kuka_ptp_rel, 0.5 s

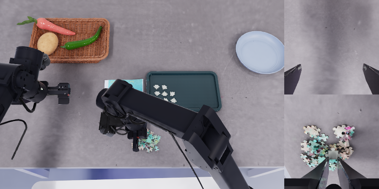R joints 53 128 103 -82 6 -33, 227 -26 35, -12 -29 -95, 99 -5 -11, 12. L joints -7 86 73 -62 -2 -7, 312 264 139, 24 0 -97, -1 -100 0, 87. Camera -4 -3 848, 41 -2 -91, -3 -100 1

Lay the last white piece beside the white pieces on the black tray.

R: PTP_REL {A1 -10.31, A2 2.21, A3 4.48, A4 -0.73, A5 1.50, A6 -10.26}
R: GRIP(10.0)
L: GRIP(87.8)
